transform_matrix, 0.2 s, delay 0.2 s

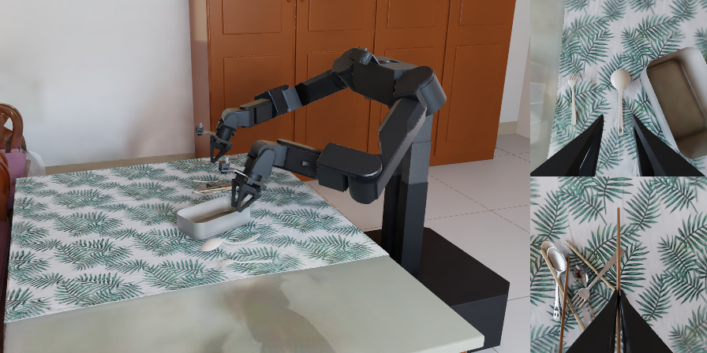R 492 -353 82, 39 -6 -92, -14 -99 1, 4. L 571 184 121, 49 5 -87, 3 -100 -4, 40. Camera 1042 1681 782, -33 -88 -34, -94 35 0
right matrix: 0.910 -0.141 0.389 0.492 -0.126 -0.990 -0.062 -0.353 0.394 0.007 -0.919 0.082; gripper: 0.004
left matrix: 0.871 0.029 0.490 0.571 0.005 -0.999 0.050 0.184 0.490 -0.041 -0.870 0.121; gripper: 0.040

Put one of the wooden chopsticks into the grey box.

right matrix: 0.907 -0.135 0.398 0.493 -0.122 -0.991 -0.059 -0.353 0.402 0.005 -0.916 0.085; gripper: 0.000
left matrix: 0.863 0.030 0.504 0.573 0.008 -0.999 0.046 0.183 0.505 -0.036 -0.863 0.127; gripper: 0.041
